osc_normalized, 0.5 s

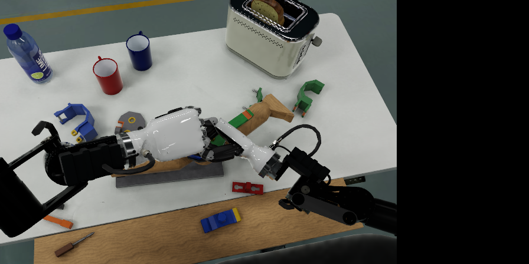R 393 -2 245, -7 93 35, 100 5 8, 15, tips -58 128 174, -66 168 193, -64 126 142, -82 132 131, -102 138 120. L 392 -1 265, 29 -20 -93, -3 -98 21, 11, tips 20 129 183, 22 178 192, 28 136 142, 50 141 136, 71 145 129. Camera 98 30 867, 46 -8 -89, -17 -99 0

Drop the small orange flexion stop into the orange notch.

[0.003, -0.003, -0.004, 0.002, 0.005, 0.000, 0.33, -0.001, -0.011, 0.004, 0.002, 0.035, 0.005, 0.000, 0.000, 0.000, 0.000, 0.000, 0.000, 0.000, 0.000, 0.000, 0.006, 0.000, 0.006, 0.000, 0.000, 0.000, 1.00, 0.000, 0.000, 0.000, 0.000, 0.000, 0.000, 0.000, 0.000, 0.000, 0.000, 0.000, 0.000, 0.000, 0.000, 0.000]
